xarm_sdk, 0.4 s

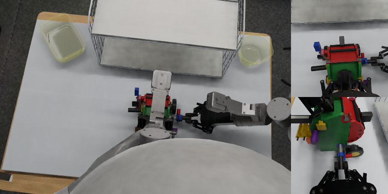R 370 -67 51, 0 83 -56, 100 3 5, 12. L 340 33 131, 52 1 -85, 2 -100 0, 14. Camera 96 34 1021, 32 4 -95, 11 -99 0
right.set_servo_cartesian([370.2, -66.9, 51.3, 175.1, -56.1, 95.6])
right.set_gripper_position(141)
left.set_servo_cartesian([340.3, 33.2, 130.7, -179.9, -31.4, 1.1])
left.set_gripper_position(166)

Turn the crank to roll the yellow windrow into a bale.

right.set_servo_cartesian([376.9, -67.0, 50.3, 174.5, -56.3, 95.7])
right.set_gripper_position(0)
left.set_servo_cartesian([340.3, 33.0, 130.7, -179.9, -31.4, 1.1])
left.set_gripper_position(0)
